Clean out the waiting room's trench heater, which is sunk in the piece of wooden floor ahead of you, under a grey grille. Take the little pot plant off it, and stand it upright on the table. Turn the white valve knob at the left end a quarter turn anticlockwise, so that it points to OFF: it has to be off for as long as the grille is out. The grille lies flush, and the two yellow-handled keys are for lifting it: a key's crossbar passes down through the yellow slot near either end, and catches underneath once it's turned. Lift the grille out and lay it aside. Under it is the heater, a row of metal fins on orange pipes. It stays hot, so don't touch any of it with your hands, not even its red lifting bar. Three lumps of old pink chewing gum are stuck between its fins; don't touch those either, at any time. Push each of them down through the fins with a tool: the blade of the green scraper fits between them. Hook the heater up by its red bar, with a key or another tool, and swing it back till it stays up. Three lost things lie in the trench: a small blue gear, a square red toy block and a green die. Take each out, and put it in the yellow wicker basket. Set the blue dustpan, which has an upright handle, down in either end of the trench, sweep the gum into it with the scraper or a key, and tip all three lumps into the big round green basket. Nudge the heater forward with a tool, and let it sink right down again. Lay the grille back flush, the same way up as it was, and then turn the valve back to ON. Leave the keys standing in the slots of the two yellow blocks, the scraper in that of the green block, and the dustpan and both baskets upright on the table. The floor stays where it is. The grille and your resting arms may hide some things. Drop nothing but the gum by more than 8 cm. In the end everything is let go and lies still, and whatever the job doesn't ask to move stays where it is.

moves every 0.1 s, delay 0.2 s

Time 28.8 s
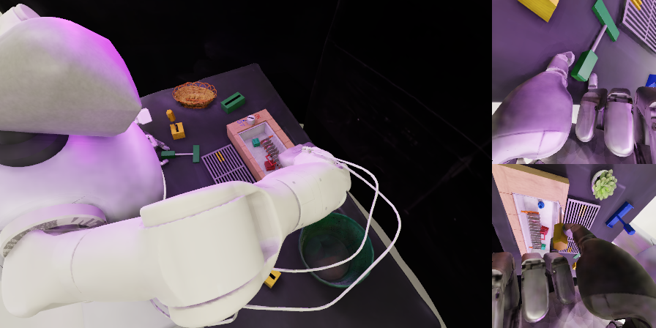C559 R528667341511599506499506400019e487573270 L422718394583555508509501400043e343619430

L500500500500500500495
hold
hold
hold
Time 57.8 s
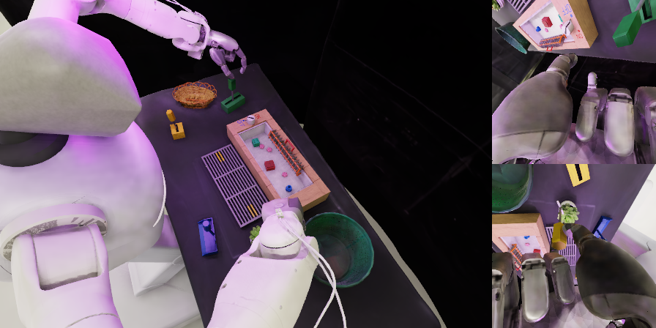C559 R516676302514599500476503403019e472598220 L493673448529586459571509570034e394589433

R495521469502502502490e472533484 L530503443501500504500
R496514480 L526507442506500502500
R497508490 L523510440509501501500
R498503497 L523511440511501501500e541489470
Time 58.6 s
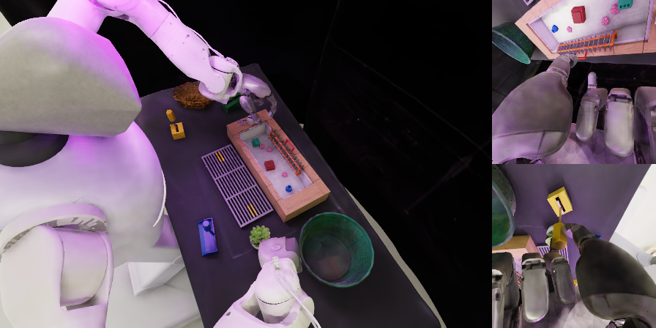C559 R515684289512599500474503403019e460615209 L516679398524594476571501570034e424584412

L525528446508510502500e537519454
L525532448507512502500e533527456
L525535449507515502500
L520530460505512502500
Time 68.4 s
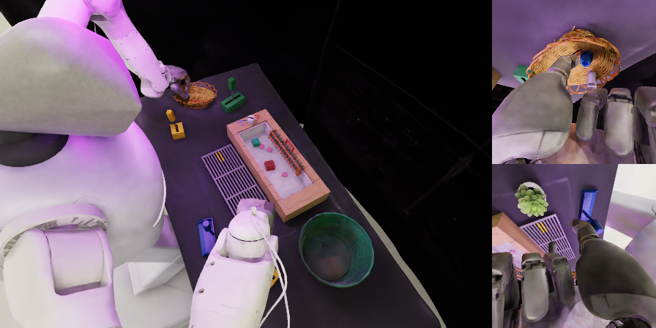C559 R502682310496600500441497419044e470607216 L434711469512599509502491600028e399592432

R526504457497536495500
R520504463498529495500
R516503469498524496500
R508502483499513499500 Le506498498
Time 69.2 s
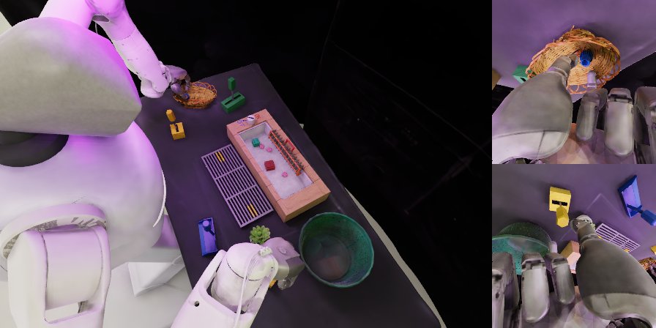C559 R516683289504600494405502469044e453625207 L434711469512599509502491600028e400590431

R498512498502502497500 L500486500
R496524496505504495500 L500472500
R496527497504503498500 L503459498500501500500
R499526499 L504450497500503500500
R500514499500500500460 L519466484504516501500
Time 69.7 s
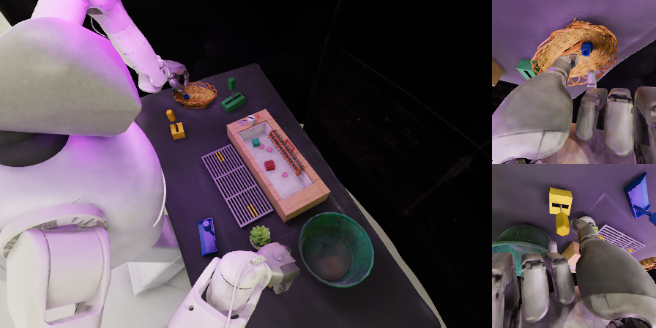C559 R515692288508600499404507473044e450626206 L434700469511599509502491600028e400583428

R500503499499500500460 L532486469508529502500
R500500500500500500484 L534496464508532503500
R500500500500500500484 L535499464508532503500
R499500500500500500484 L535500464508533503506
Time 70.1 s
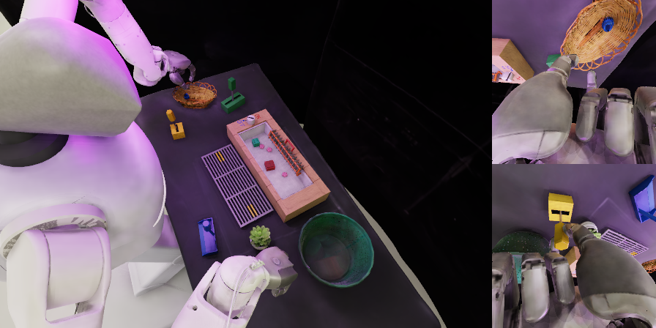C559 R515695288508600499404507473019e452625206 L446691458513598514537483591028e406574420

L535501464508533503506
R500489500 L535501464508533503505e521503485
R500478500 L535500463508533503500e514503489
R500475500 L534500465509532502500
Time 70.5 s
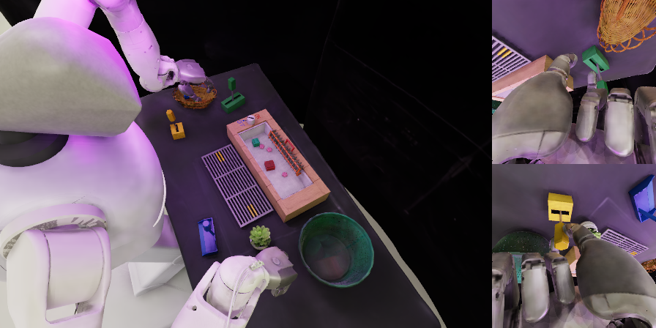C559 R515693288508600499404508473019e451626206 L462691441517597518578475558034e419574411

R500475500 L535501465509532502500
R499486500 L535500464508532503500
R499498500 L535500464508533503500e509503490
L535501464508533503506e505504497
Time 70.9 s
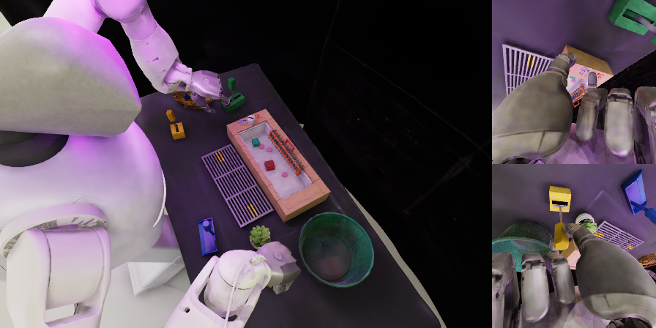C559 R515684288508600499404508473019e448628206 L478691424524595521596474510035e427576404

L534501465508532502506
L534503464509532503500
L535505464509532503500e509513498
L535508464508533503500e507519506
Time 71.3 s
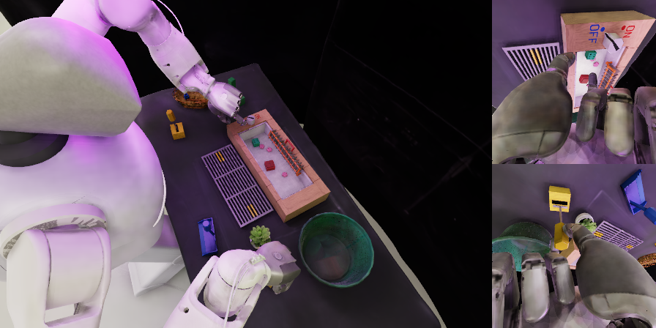C559 R515684288508600499404507473019e448628206 L493691408530593519589480458040e432579400

L534509466508532502500
L534512465508532502500
L534514463508532503500e516538495
L527513469507527503500e511537500
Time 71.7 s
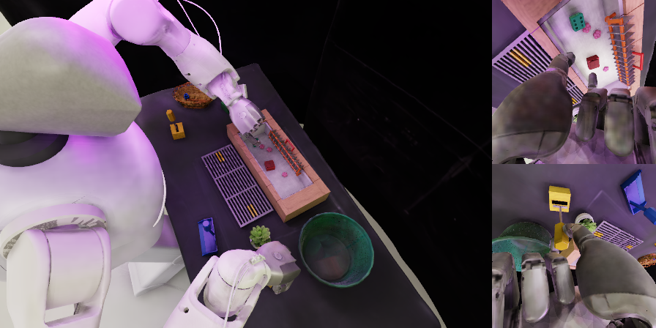C559 R515684288508600499404507473019e448628206 L508695391535592515557491418040e438589397

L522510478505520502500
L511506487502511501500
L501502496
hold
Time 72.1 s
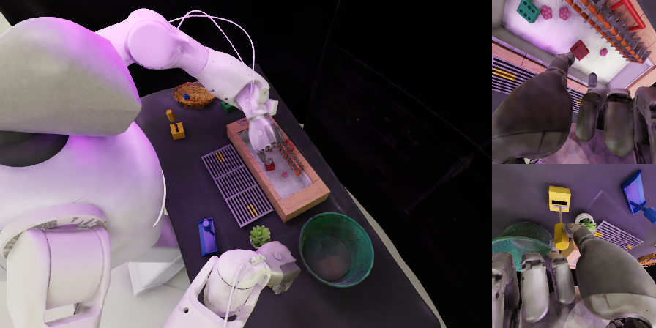C559 R515684288508600499404507473019e448628206 L517700381537593510529499404040e442601395

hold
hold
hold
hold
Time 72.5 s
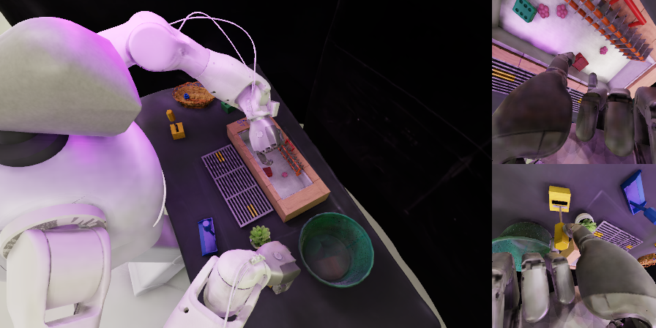C559 R515684288508600499404507473019e448628206 L517699381537592510529499404040e443602394

L501502496497494503500
L501504492494489506500
L500505491492486507500
L501505490490484508500e494515517
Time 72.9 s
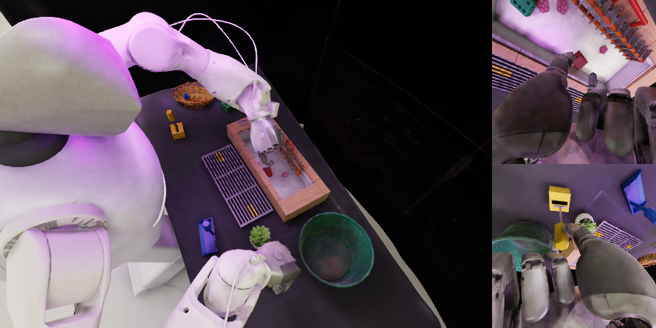C559 R515684288508600499404507473019e448628206 L518700379531595509537496407040e442604396

L501516493493489506500e495525514
L499528498496493503500
L498530498498497502500
L500528499
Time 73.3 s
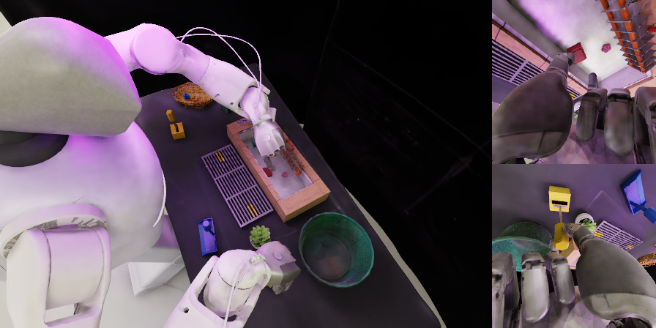C559 R515684288508600499404507473019e448628206 L518707376522597503553491416040e441612399

L500521498
L499513498
L500506500500500500460e497508504
L500502500500500500460e497504505
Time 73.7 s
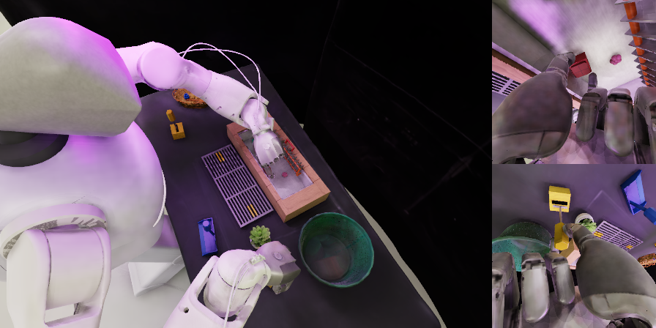C559 R515684288508600499404507473019e448628206 L518716376522598503554490416040e441621397

L499500501500500500471
L499500500501500500471
L500500501501500500471
L500490501
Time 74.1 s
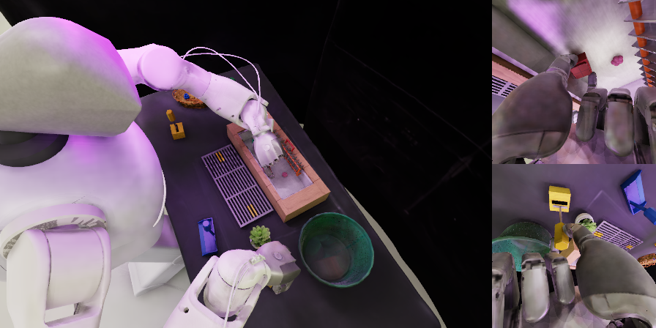C559 R515684288508600499404507473019e448628206 L518716376522598503554491416032e441621398

L500479500
L501470501
L501465501
L502466501
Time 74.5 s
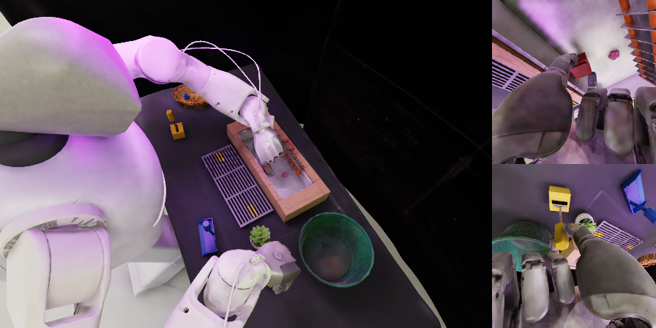C559 R515684288508600499404507473019e448628206 L518708376521598503553491416032e440615400

L501471501e493481511
L500485501e494492509
L500497502
hold
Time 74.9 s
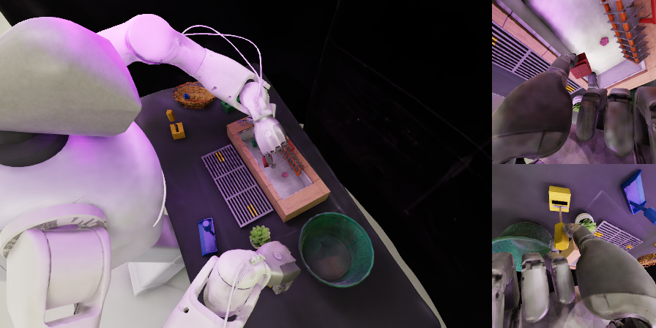C559 R515684288508600499404507473019e448628206 L518697376522598503553491416032e438606404

hold
R498487512499497499490 L490500513500497500490
R496475524499493499490 L481500526500493500490
R494472540499489498490 L472499540500490499490
R492473553498487497490 L464499549501488499490
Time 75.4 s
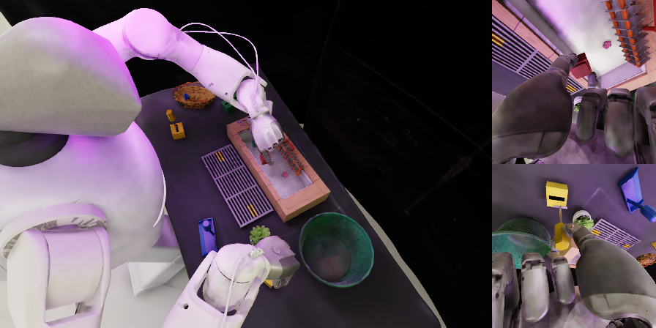C559 R514679293508600499406508468019e455621209 L514697381521598504558491419032e434603409

R491482559498486496490 L463499552501487500490
R491491562497486496490 L463500551500487500490
R490494563497485496490 L463500551500487499490
R489495564498485496490 L463500551501487499490
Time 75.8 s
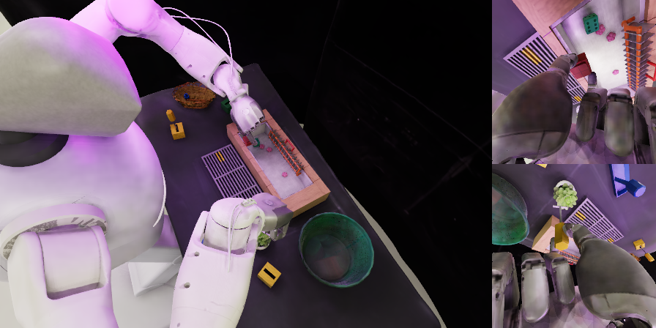C559 R510670319513599499414511450019e476598225 L498697403520597509572492431032e422596420

R489496564498485497490 L463501551501488499490
R488498564498485497490 L463501551500488499490
R488501564498485497490 L462501550500487500490
R488503564498485497490 L462501550501487500490
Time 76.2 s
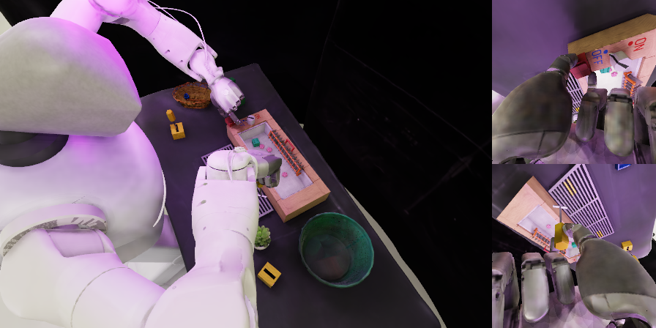C559 R506668348519598500428514432019e489584254 L481698426519597514583491445032e407593429

R488506563498485497490e501496565 L463501550501487499490
R488509562498485497490e496500564 L462501550500487499490
R487509562498485497490 L462501550500488499490
R487509563498485497490 L463502549500488499490
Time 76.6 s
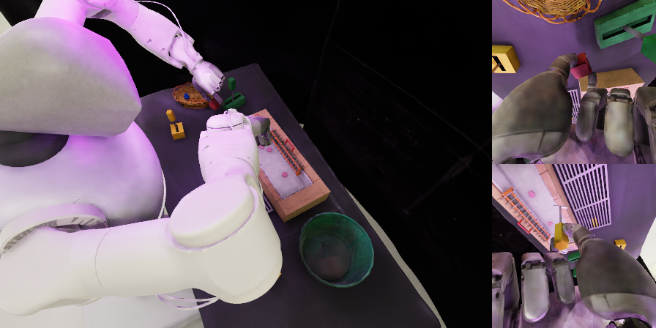C559 R502670376523597502446515417019e491583281 L465698448516597518593492463032e393593434

R488510562498485496490 L470501539500490500490
R488510561498485497490 L477501529500492500490
R489508550498488498490 L489500515500496500490
R491507539498491498490e491527528 L498500503
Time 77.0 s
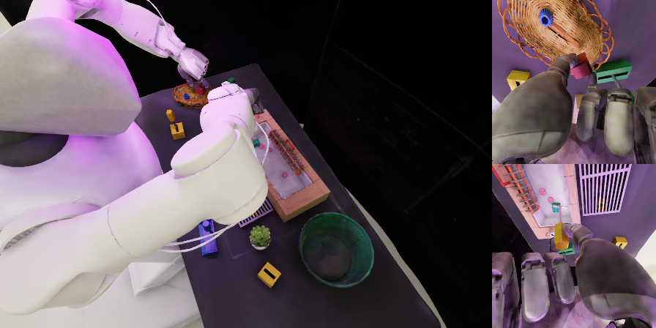C559 R497674403527596506468515407019e487590303 L451699466514597521597491477032e384595437

R495504520499495499490e498520512
R498502503
hold
hold
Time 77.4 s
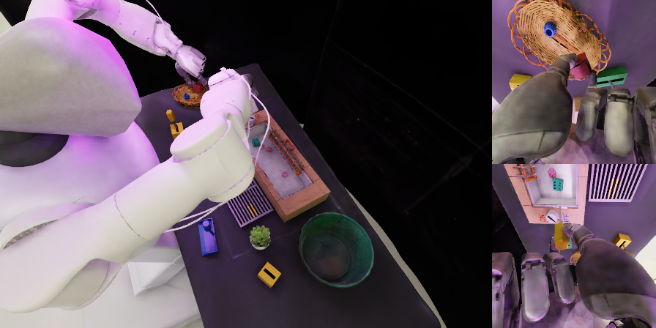C559 R495676413528596507476514404019e484597312 L451699467513597521597492478032e383597437

hold
R502509499499499499490 L500514500
R505518499498497499490 L500529501
R505525500499497500490 L500531500
R505528501e504528501 L500528499501500500490
R504527501e504530500 L500515499501500499514e499513502
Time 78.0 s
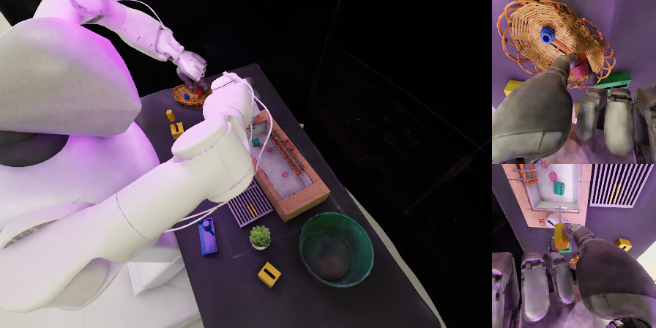C559 R497682413529595506479513403019e484601313 L451708467513597521597491478032e386601437

R505526500 L499504499500500500514e491507502
R503520500 L498501501500499500511
R502515500
R502507495e505512493
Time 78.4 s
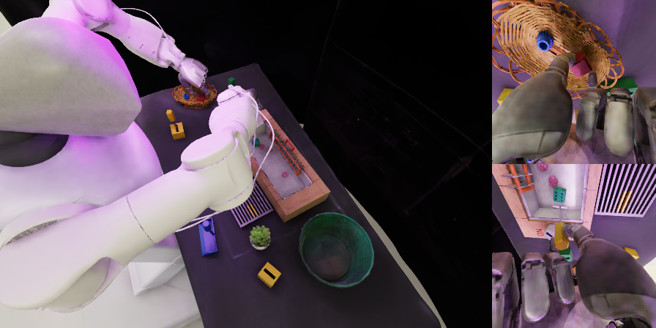C559 R499693413529596506479513403019e485610313 L451712467514597522597491478040e387605438

R502502490e509508487
R504501487500503500490
R502500486500503500490 Le493504501
R503499485 Le492504501
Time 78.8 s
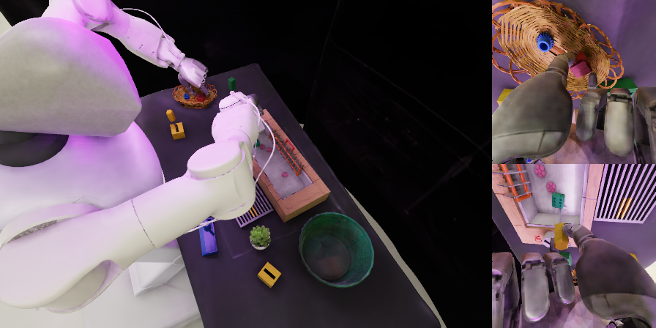C559 R500695410529596506478513403019e487613310 L451712467514597522597491478040e386606438

R504500484500499500490
R506500482500494499490e510502480
R508500481500491500490e511502478
R510501481499491501490
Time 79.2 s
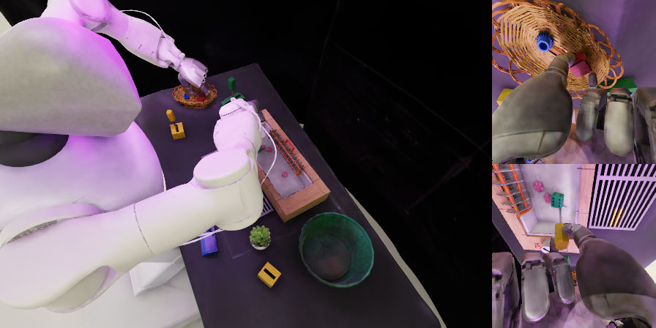C559 R501695404529595507480513403019e490611305 L451712467514597522597491479040e385606438

R511500482500491500490
R511499482500492500490
R511500482500492500490
R511500484500493500490
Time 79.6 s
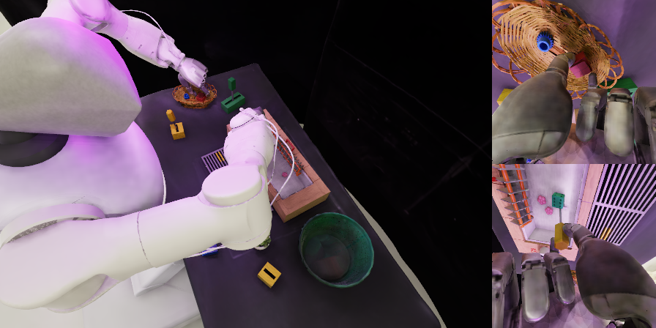C559 R505695395527596511495512401019e494611296 L451712467514597522597491478040e384606438

R510500485500494500490 Le494504501
R505500492500496500490 Le494504501
hold
R497493504
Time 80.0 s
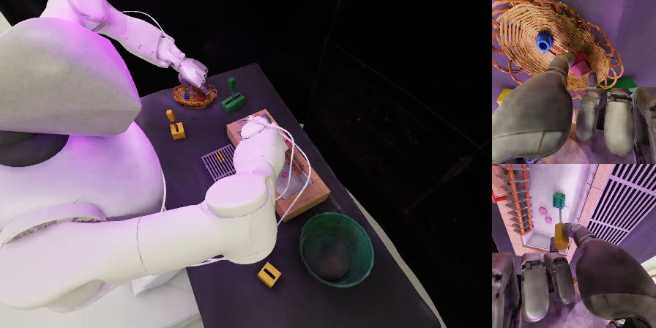C559 R509695389526596513504512401019e496609292 L451712467514597522597491478040e383607438

R495487508
R497473505
R499461501
R501464500
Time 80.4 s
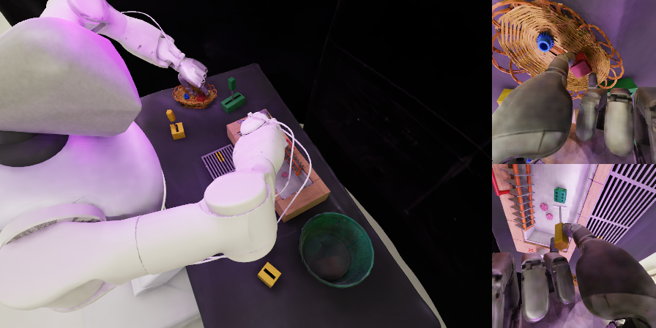C559 R508688391526596513505512401019e495606292 L451712467514597522597491478040e383607438

R500470500
R500484499
R500497499
hold
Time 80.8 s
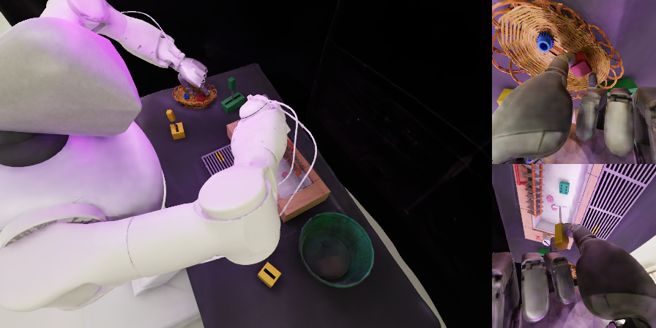C559 R508676391526596513504513401019e495599289 L451712467514597522597491478040e383607438

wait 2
R501498486500506501490 L500485500
R501495472500511501490 L500470500
R504492457501517502490 L503457499500501500500
R505490446501521504490 L505449496
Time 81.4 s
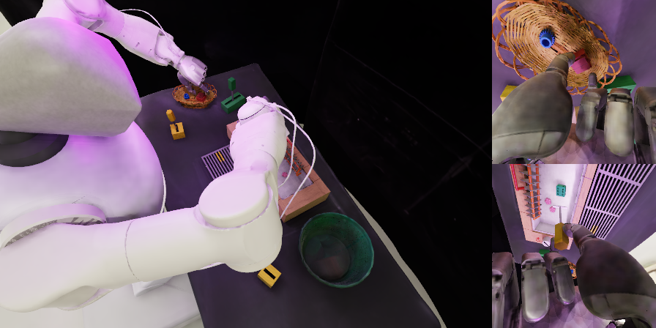C559 R508675385526596511496512401019e496598281 L451706467514597522597491478040e379604438

R506490442501521504490 L521469477502506499500
R505490442501521503490 L535492458503512499500
R505491442501522503490 L538501452503514500500
R505493442501522503490 L538503452503513500500
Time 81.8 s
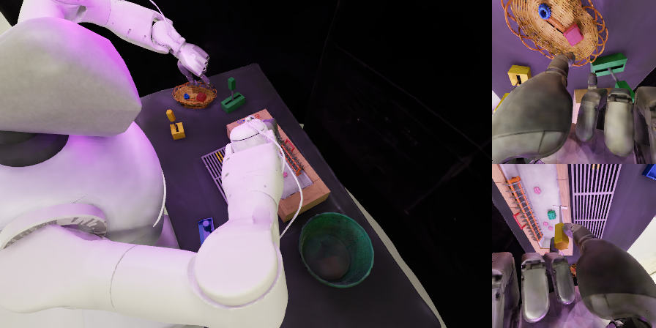C559 R509671360523597504464513407019e495596259 L459693457516596523594492468040e377597437

R505496441501522504490 L537504451503513500500e541491493
R505498441501522504490 L537504451503514500500e543493491
R504502440501522503490 L538504451503514500500
R504505440501522503490 L538505451503513500500
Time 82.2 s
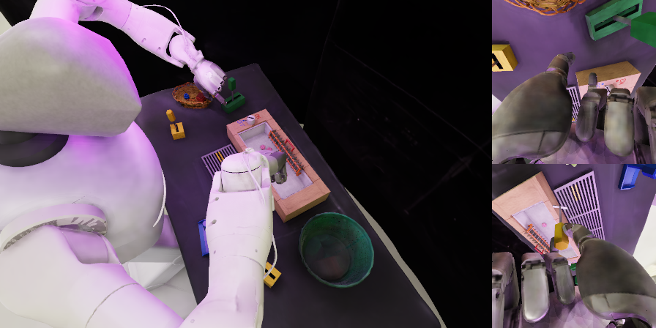C559 R511669334518598498435511425019e486600235 L476694435521595523586493449040e393594434

R504507440502522504490 L538504451503513499500
R503508440502522504490 L538504451503513499500
R504517444501521503490 L538504451503513500500
R506526447501519503490 L538504450503514500500
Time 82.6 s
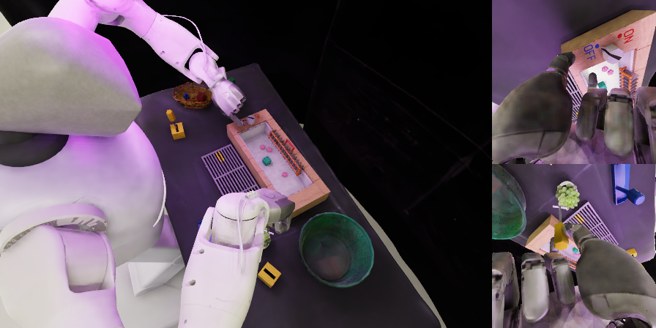C559 R512672308512599495413508451019e470609216 L492696413527594523574495433040e411595427

R505527460501514503490 L537505451503514500500
R504526473501510502490 L536505452502513500500
R502514487500505501490 L529504460502510500496
R501503497 L522503468502508500500
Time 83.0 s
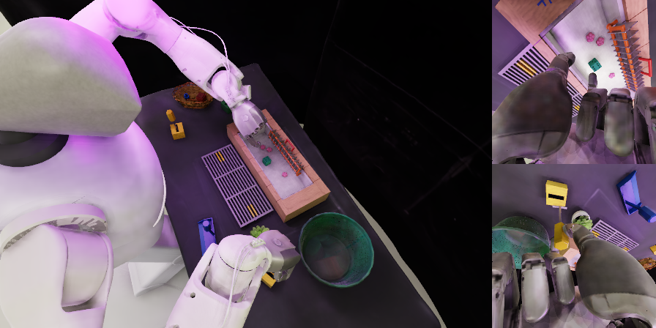C559 R515683290507600494404505471019e457616207 L509698392531593521559498419040e426599417

L511501484501504500500
L502500495
hold
hold
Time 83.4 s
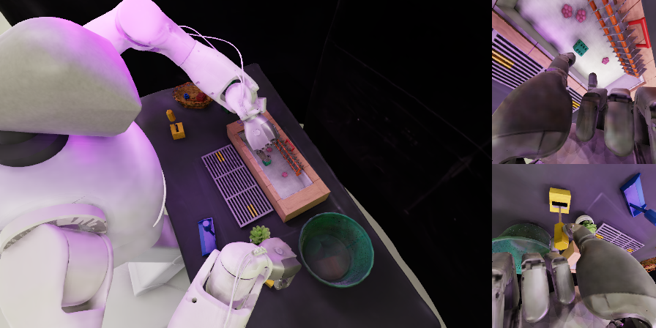C559 R515684289507600494404504472019e456617207 L514698384533592520553500415038e433602411

R500505500 L502509501499499500500
R500511501 L504518502499498500500
R500515501500499500490 L503525502
R501518500 L504528502
R500517500 L504526502
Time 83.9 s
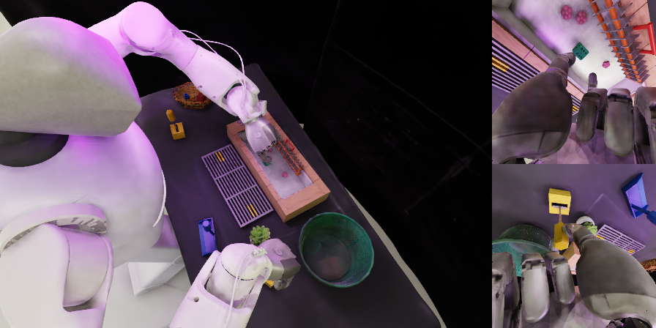C559 R515688289507600494404505472019e457616208 L515705385533592520555499416038e434607410

R499515500 L503523501
R500508500 L501516501
L500510500
L501505500500500500463
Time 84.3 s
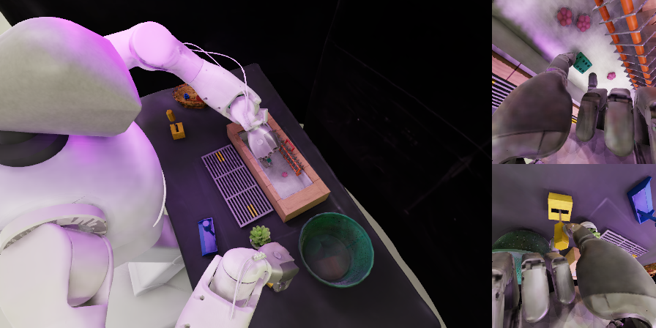C559 R515694289506600494404504471019e460615209 L517714386532592520555499416038e436615407

L500501500500500501463
L500500500500500500482
L500500500500500500482
L500500500500500500482
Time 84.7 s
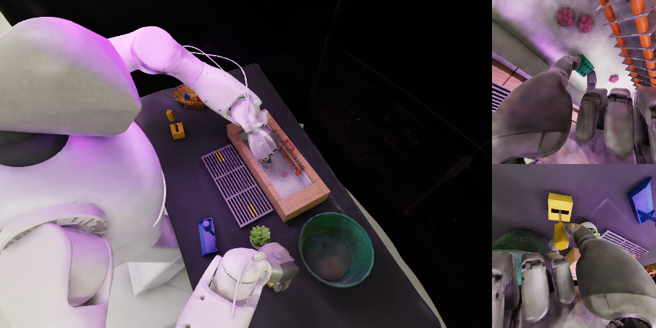C559 R515694289506600494404504471019e460615209 L517716386532593520555499417021e437616407

L499489499
L497479498
L496469498
L495464497
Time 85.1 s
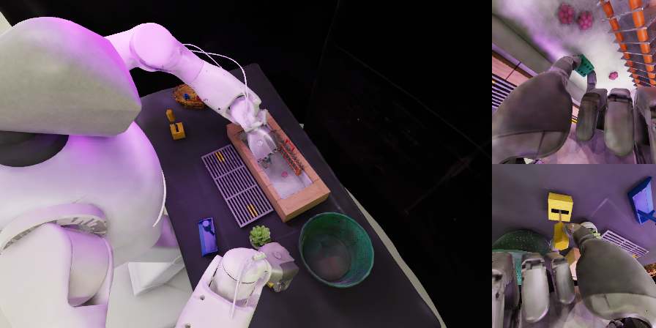C559 R515694289507600494404504471019e460615209 L516711385532593520555499416021e436612408

L496466498
L496470499
L498484500
L500496500
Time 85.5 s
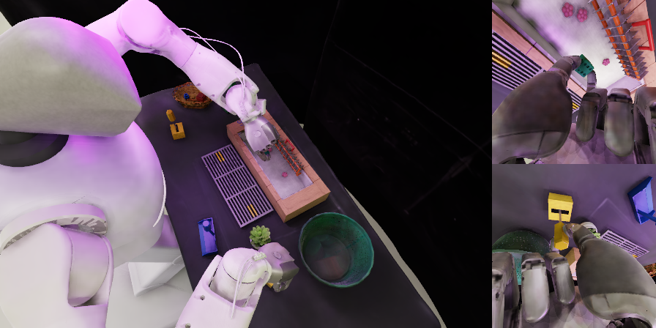C559 R515694289507600494404505471019e460615209 L514697384532593520555499416021e433602411

hold
hold
hold
R500500500500500500531 L490500512500493500490
R500500500500500500531 L480500524500485500490
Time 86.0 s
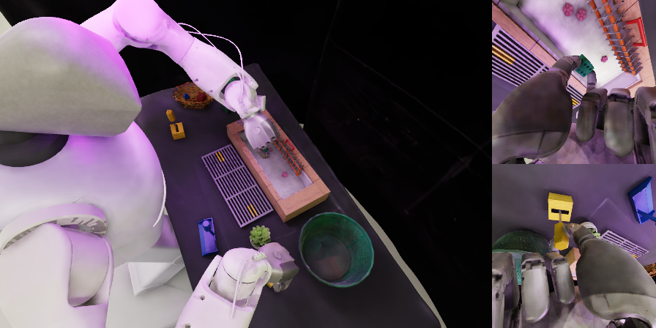C559 R515694289507600494404505471019e460615209 L514696384532593520555499416021e430599413

R500500500500500500521 L470500537500477500490
L462500545500471500490
L460499548500470500490
L460499548500470500490
